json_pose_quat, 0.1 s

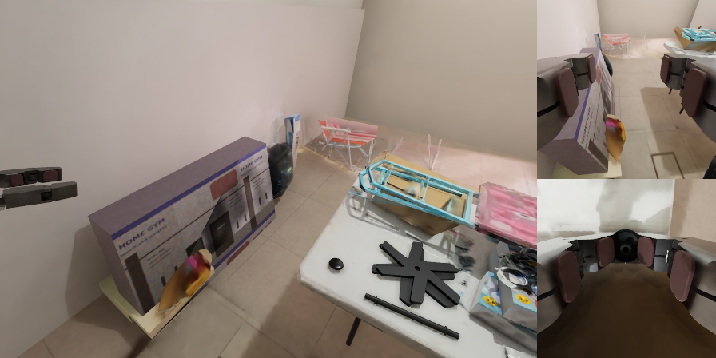R 64 -947 725, 3 5 -100, -76 65 1, 29. L 599 515 987, 73 -61 -30, -65 -76 -1, 101. Base. Camera 55 -1 1364, 83 -1 -55, 0 -100 2
{"right": {"position": [0.064, -0.947, 0.725], "rotation": [0.022, -0.417, 0.908, 0.015], "gripper": 0.029}, "left": {"position": [0.599, 0.515, 0.987], "rotation": [0.201, 0.755, -0.278, 0.558], "gripper": 0.101}, "base": [0.000, 0.000, 0.000]}

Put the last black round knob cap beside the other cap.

{"right": {"position": [0.064, -0.943, 0.733], "rotation": [0.024, -0.419, 0.907, 0.016], "gripper": 0.028}, "left": {"position": [0.599, 0.516, 0.987]}}
